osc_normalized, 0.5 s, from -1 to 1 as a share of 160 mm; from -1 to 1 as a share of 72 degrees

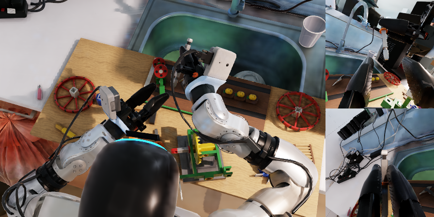R 366 -26 262, 92 38 -11, 26 -79 -55, 9. L 289 26 212, 73 -64 23, -67 -60 44, 40. Camera -90 -50 860, 47 8 -88, 16 -99 0

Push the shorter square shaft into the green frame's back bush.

[-0.005, 0.013, -0.022, 0.006, 0.006, -0.002, 1.00, 0.000, 0.000, 0.000, 0.000, 0.000, 0.000, -0.04]
